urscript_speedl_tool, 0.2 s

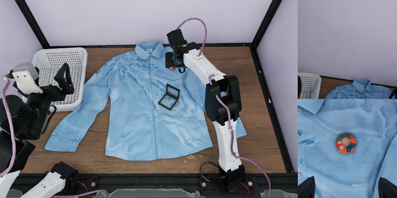R 107 824 715, -1 84 54, 100 0 2, 61. L -287 495 409, 9 -5 100, 96 -25 -9, 96. Camera 949, -2 85 53, 100 2 0

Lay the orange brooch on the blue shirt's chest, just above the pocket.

halt
